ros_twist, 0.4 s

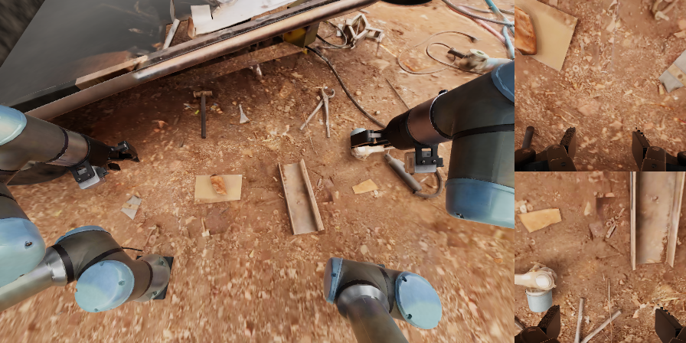R 374 -305 346, 38 3 -93, -8 100 0, 88. L 330 410 291, 31 8 -95, -49 87 -8, 56. Camera 89 -14 759, 43 3 -90, 3 -100 -2

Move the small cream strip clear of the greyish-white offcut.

right_twist: {linear: {x: -0.005, y: 0.243, z: -0.127}, angular: {x: -0.04, y: 0.19, z: 0.15}}
right_gripper: {position: 0.088}
left_twist: {linear: {x: -0.067, y: 0.147, z: -0.221}, angular: {x: -0.20, y: 0.25, z: 0.82}}
left_gripper: {position: 0.056}
